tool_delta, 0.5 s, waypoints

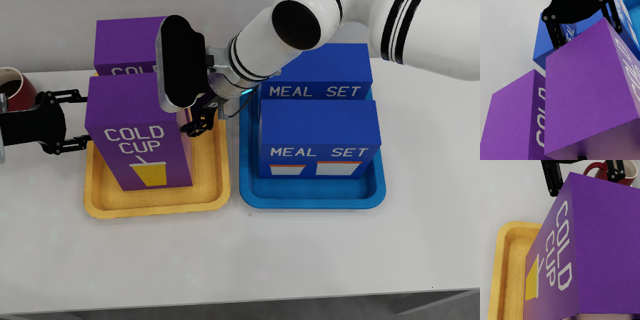R -79 573 353, -44 87 21, -6 -26 96, 50. L -236 579 340, 63 61 49, 7 58 -81, 51. Camera 772, 0 91 42, 100 0 0

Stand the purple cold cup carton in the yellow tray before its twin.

R520498502500505500500 L518498506500506501499
